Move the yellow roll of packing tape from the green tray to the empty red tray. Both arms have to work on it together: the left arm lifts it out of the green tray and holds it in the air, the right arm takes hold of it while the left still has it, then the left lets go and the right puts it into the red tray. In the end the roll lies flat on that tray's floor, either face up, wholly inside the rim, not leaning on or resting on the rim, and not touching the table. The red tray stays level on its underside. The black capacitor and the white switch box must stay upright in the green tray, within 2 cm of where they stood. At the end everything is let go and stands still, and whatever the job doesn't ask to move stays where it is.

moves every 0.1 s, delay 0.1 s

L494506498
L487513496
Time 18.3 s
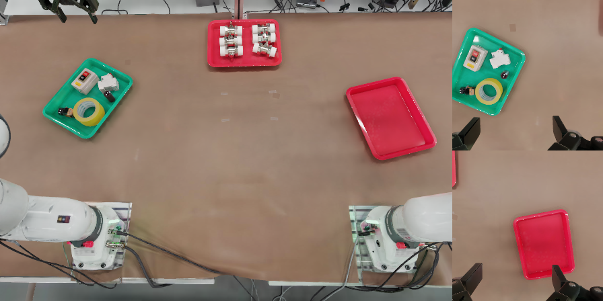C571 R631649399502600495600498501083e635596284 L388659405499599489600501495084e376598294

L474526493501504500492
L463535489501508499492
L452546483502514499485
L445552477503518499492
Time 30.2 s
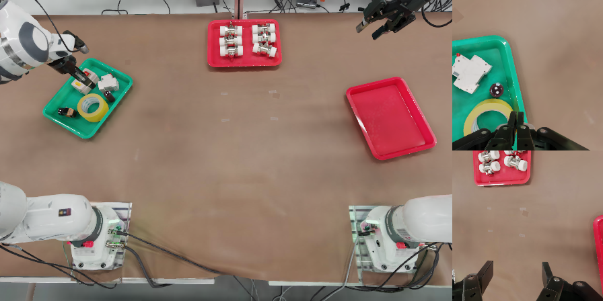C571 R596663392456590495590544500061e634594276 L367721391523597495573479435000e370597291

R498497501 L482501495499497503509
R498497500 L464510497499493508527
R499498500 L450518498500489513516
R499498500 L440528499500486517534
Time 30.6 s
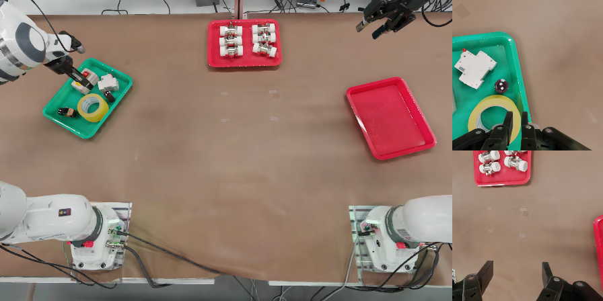C571 R596663392456590495590544499061e634594276 L362721391521598496575481437016e369597292

L438535499500484519523
L448536498500487516516
R499499500 L458535498500490513508
R499499500 L473528497499494509500
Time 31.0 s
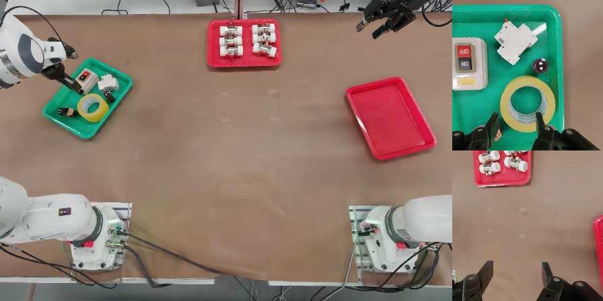C571 R596663392456590495590544499061e634594276 L346730392507600499585494448044e368599296

L482522496499496507500
L489512496499498505500
L492505497500498504500
L493500497500499504500
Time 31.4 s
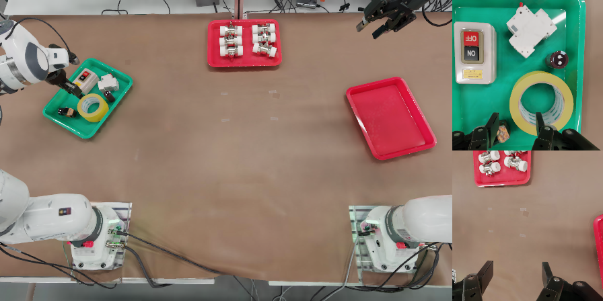C571 R596663392456589495590544499061e634594276 L342738392503600499587496451044e367601301

L494498497500499504500
L494498496500499504500
L494498496500499504500
L494498496500499504500
L494498496500499504500
L494498496500499503500
L496499496
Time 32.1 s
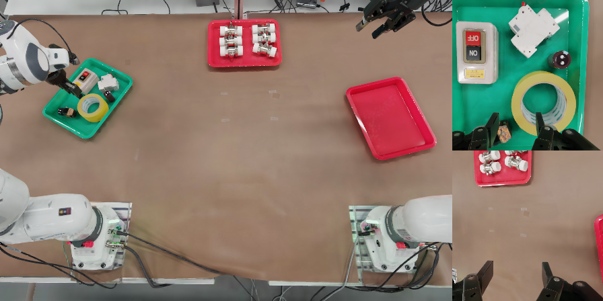C571 R596663392455589494589545499061e634594276 L341738393502600499587498451044e367601302

L497499495
L498499496
L498499496
L498499496
L498499496
L498499496
L499498496
L500498497
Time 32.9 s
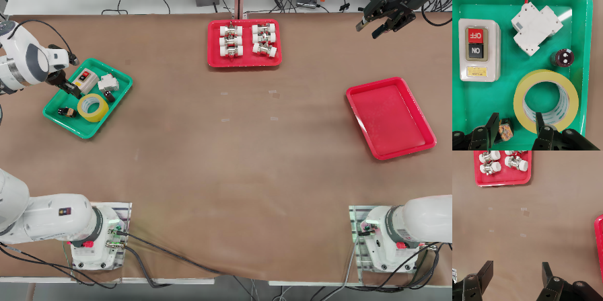C571 R596663392455589494589545499061e634594276 L340738392501600499588499452044e366601301

L500497498
L501497498
L501497498
L501497498
L501497498
L501497498
L501496498
L501499499
L501501499
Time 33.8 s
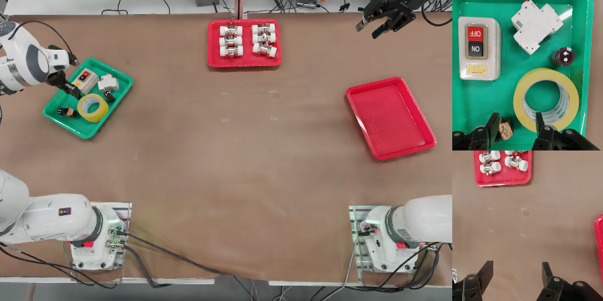C571 R596663392455589494589545499061e634594276 L340738392500600499588499452044e367601301

L500507499
L501513499
L501520500
L500526501
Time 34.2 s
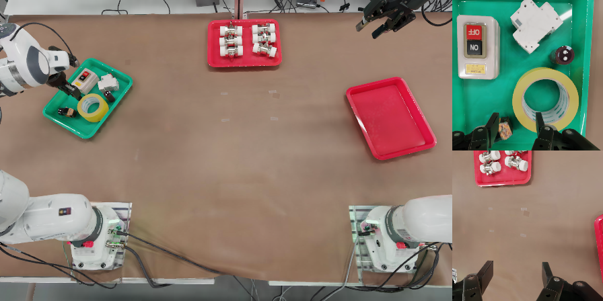C571 R596663392455589494589545499061e634594276 L340739391500600499588500452044e366601301

L500532503
L500535504
L501529505
L502527506
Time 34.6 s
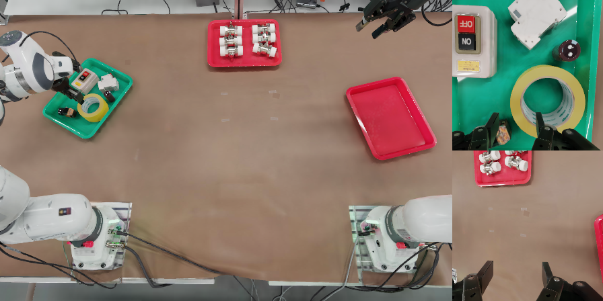C571 R596663392455589494589545499061e634594276 L340745390499600499588501452044e366602304

L503524507
L503522507
L503518507
L503517507
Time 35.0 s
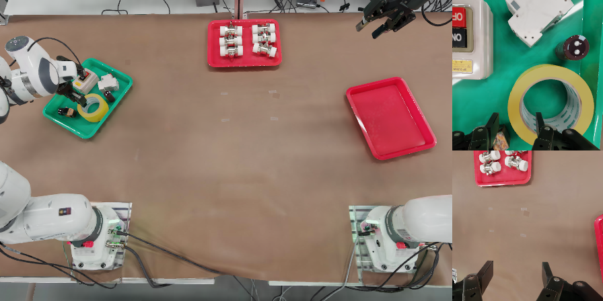C571 R596663392455589494589545499061e634594276 L339750390498600499587501452044e366604308

L503517507
L503517507
L503517507
L503517507
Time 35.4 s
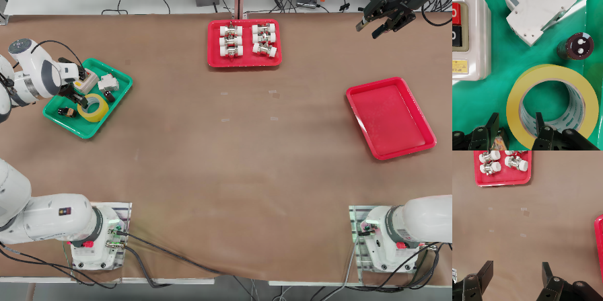C571 R596663392455589494589545499061e634594276 L339752389498600499587501451044e366605309

L503516508
L503514508
L503511508
L503510508500499498492
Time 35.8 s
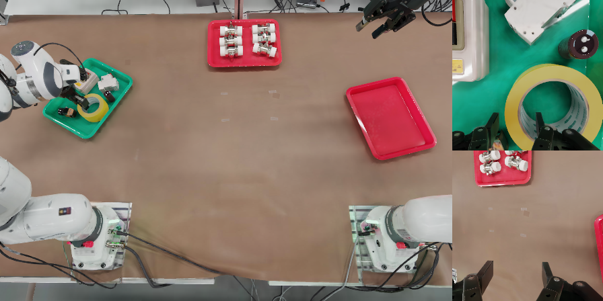C571 R596663392455589494589545499061e634594276 L339755389498600499587501451044e365606310

L503509508500499498492
L503508508500499498492
L503508508
L503508508
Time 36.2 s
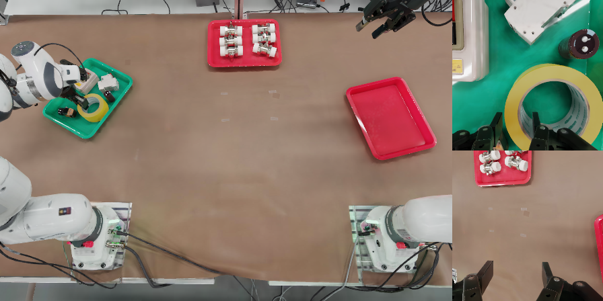C571 R596663392455589494589545499061e634594276 L339755389498600499587501451036e365607311

L503508508
L503508508
L503508508
L502507507
L501505505
L499502503500501499464
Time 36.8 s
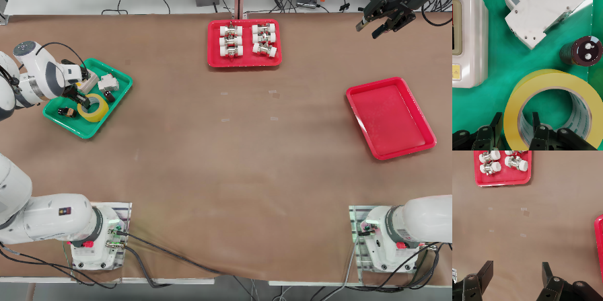C571 R596663392455589494589545499061e634594276 L340757391499600499588500453036e365608313

L499499501500501499464
L499497499500501499465
L500497497500501499479
L502497496499501499481
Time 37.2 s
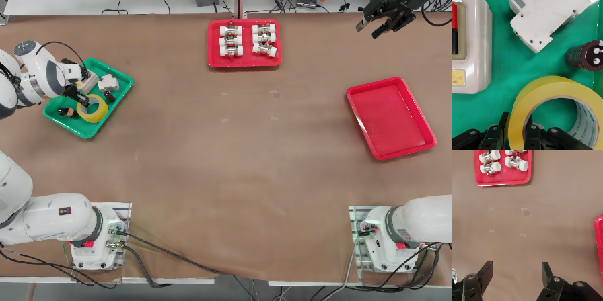C571 R596663392455589494589545499061e634594276 L340758392500600499588500453019e365609314

L502497496499501500481
L502497496499501500481
L502497496
L502497496
L502497496
L502497496
L502497496
L502497496
L502497496
L502497496
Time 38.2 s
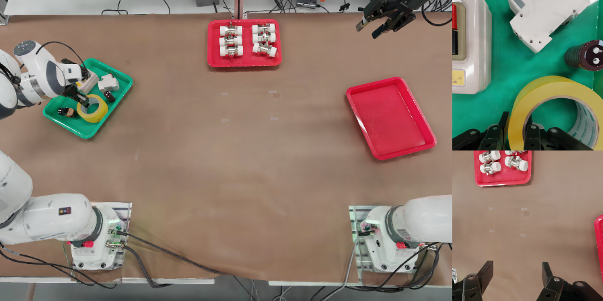C571 R596663392455589494589545499061e634594276 L340758392500600499588500452019e365609314

L502497496
L501497497
L501497497
L501497497
L501497497
L501497497
L501498497
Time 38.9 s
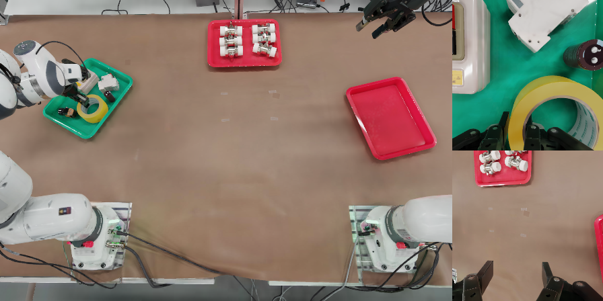C571 R596663392455589495589545499061e634594276 L340758392500600499588499452019e365609314

L501498497
L500499498
L500500498
L500500498
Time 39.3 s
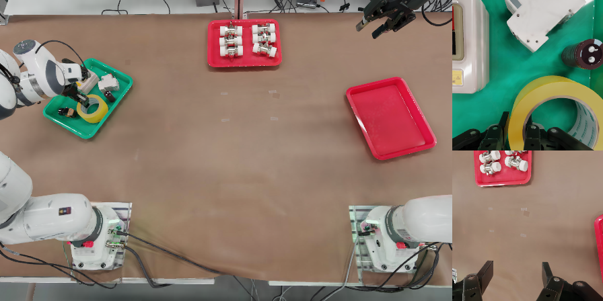C571 R596663392455589495589545499061e634594276 L340757392500600498587499452019e365608314

L500500498
L500500498
L500500498
L500500498
L500500498
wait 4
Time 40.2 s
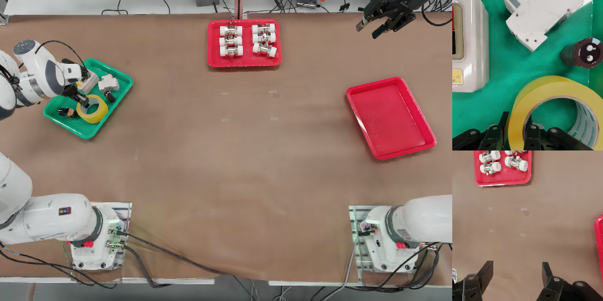C571 R596663392455589494589545499061e634594276 L340757391500600498587499452019e365608313

hold
R496501498 L499498500
R491503497 L499494500
R482506495500500503500 L499483500
R474508493500500505500 L499473500
R468510493501501509500 L499456501
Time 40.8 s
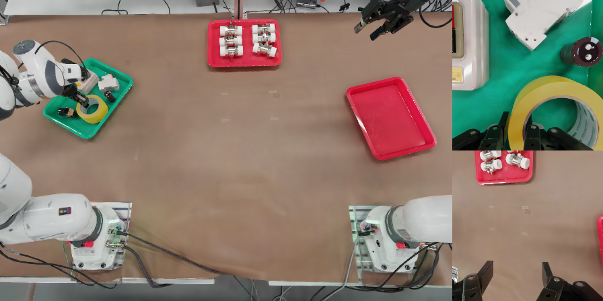C571 R593663390454589493589546499061e634594276 L341756391500600498588499452019e365607312

R467512495502502511500 L498442503
R468512495503502513494 L506427503501499499490
R471512495503502514494 L515417502
R472512495503501514493 L535421500501498494490
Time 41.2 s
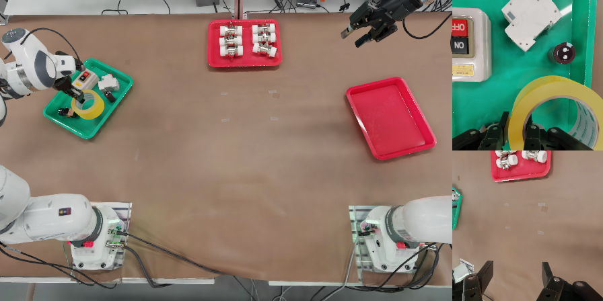C571 R584666388443582493582557497058e634594274 L343742390501600496588498452019e367602303

R473511495503501514500 L551428498500497490490
R473511495503502514500 L566443497499495483490
R473511495504502514500 L577455499498493477490
R473511495504502514500 L582466501497492474490
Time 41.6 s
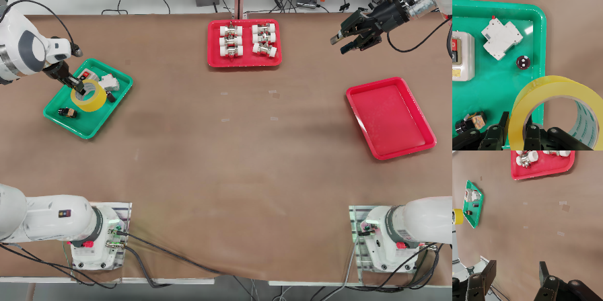C571 R575669385431572494572569497054e634593273 L358721386510599494588488454019e370596288

R473511494503502514500 L583472504496492472490
R473511495503502514500 L585476506496493471490
R474511495503502513500 L586477509497493471490
R474511496503503513494 L586477511498493470490
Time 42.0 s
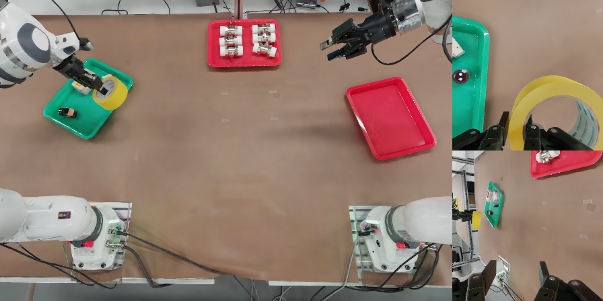C571 R567672383420560495560580498054e634593273 L384715381536592488585462464019e372595284

R473512496502503513494 L587478512498493470490
R473512497502502513493 L587482512498493470490
R472513498502502513500 L587485512498493470490
R472514499502502513500 L587489513498492470490
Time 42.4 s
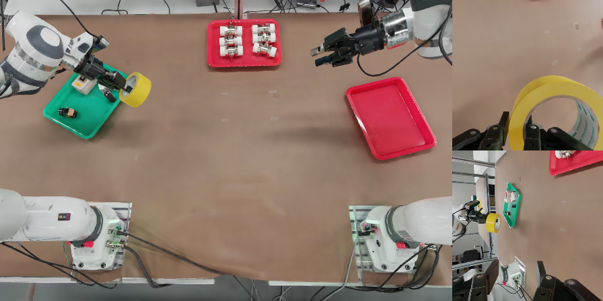C571 R559674380412547497547588498047e633593273 L411710378561578486574437474019e373595285

R471516500501502514500 L587491515498492470490
R470517501501501514500 L586492517497492470490
R469516501501501514500 L586492518497492469490
R468515500500500514500 L587492520498491469490
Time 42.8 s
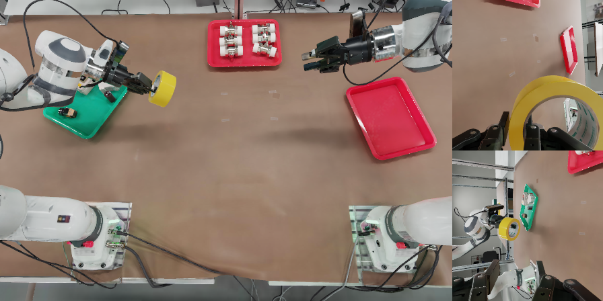C571 R551676378406533500533594499047e633594275 L438708374581557486555418484019e376596289

R467513499500500514500 L587493521498491469490
R467512499500500515500 L587494522498490470490
R466511500501500515500 L587494523497490470490
R465511500501500515500 L587494526498490471490
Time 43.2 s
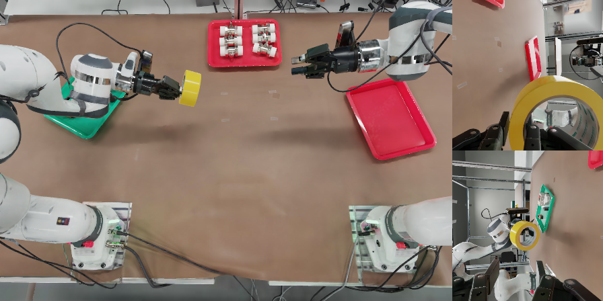C571 R543678377402518501518598499047e631595281 L464707371595531490530405494019e381600298

R463511500500500515500 L587494529498490472490
R462510501500499512500 L582494533500491478490
R461509501500499510500 L576495534501492483490
R464507504500499506500 L563495535502493488490
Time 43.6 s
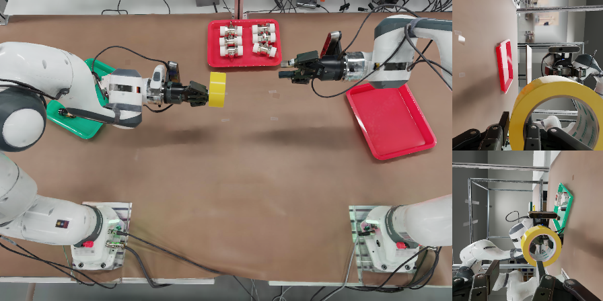C571 R534680375400505502505600500047e629597288 L489707369599509493509400501019e387606308

R467504506500499504500 L553494536503494491490
R474503507 L539495536503493494490
R479503509 L529496536504493496490
R484505509 L519497534504493496490
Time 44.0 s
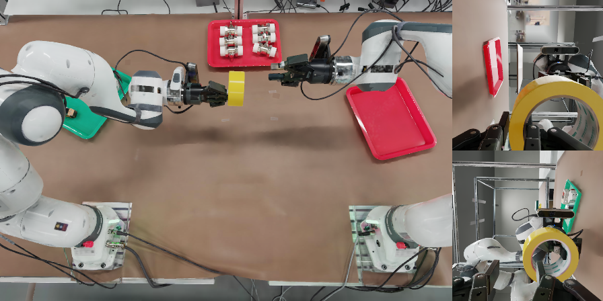C571 R527680374400500501500600499047e627598291 L504706369600503493503400503019e392611313

R487506509 L512497532503493496490
R489507509 L508497532503493496490
R490507509 L507497531503493496490
R490507509 L507497531503493496490
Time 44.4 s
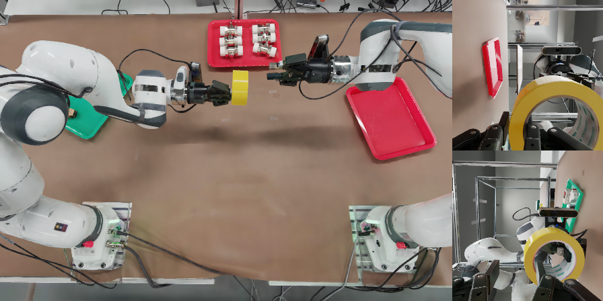C571 R526680374400500501500600500047e626599292 L506706370600503493503400502019e393612314

R490507508 L507497531503493496490
R492506506 L507497531503493496490
R496503503 L507496531503493496490
R499501501 L507496531503493496490
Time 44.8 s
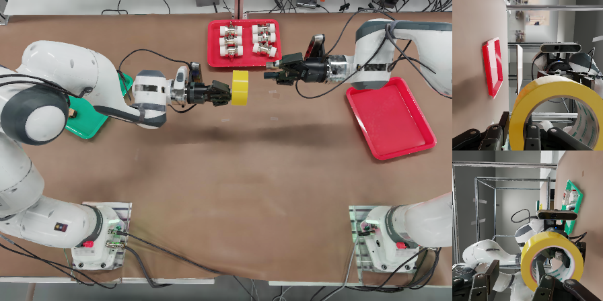C571 R524682376400500501500600500047e626600294 L506706370600503494503400502019e393612314

L506497527503494497490
L505497524503495498490
L504497522503495498490
L504496521502495498490
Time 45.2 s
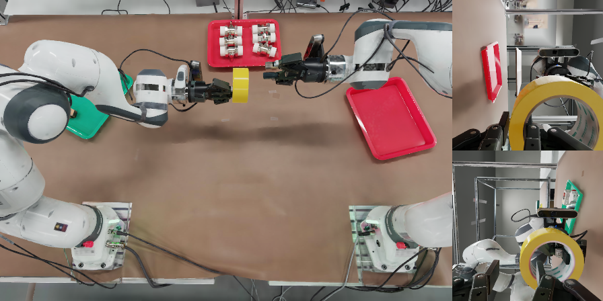C571 R523682376400500501500600499047e626600295 L506706372600502495502400502019e393612315

L505496520502496497490
L505496520502496497490
L505496520502496497490
L504495520502496497490
L504495520502496497490
L504496518502496498490
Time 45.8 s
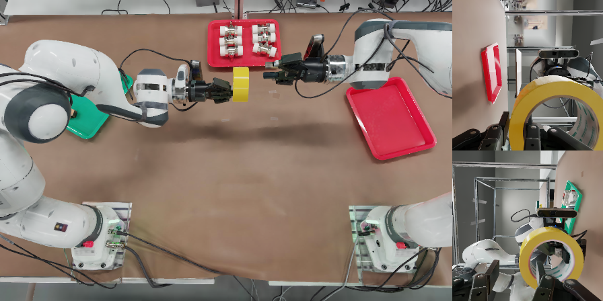C571 R523682377400500501500600500047e626600295 L507706373600502496502400501019e393613315

L503497515502496498490
L502498514502497498490
L502498513502497498490
L502498513501497498490
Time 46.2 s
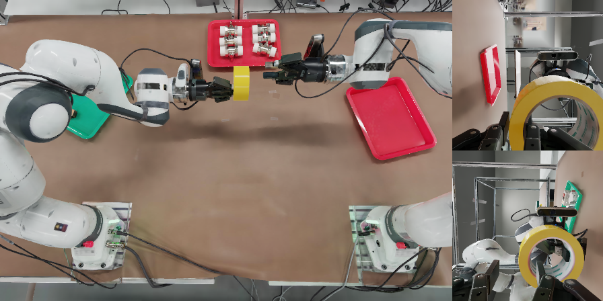C571 R523682377400500501500600500047e626600295 L507706374600501497501400501019e394613316

L502497513501497498490
L502497513501497498490
L502496513501497498490
L501496513501497498490
R499502498 L501496513501497498490
R497502497 L501496513501497498490
R492504496 L501496513501497498490
R488505495499501500500 L501496513501497498490
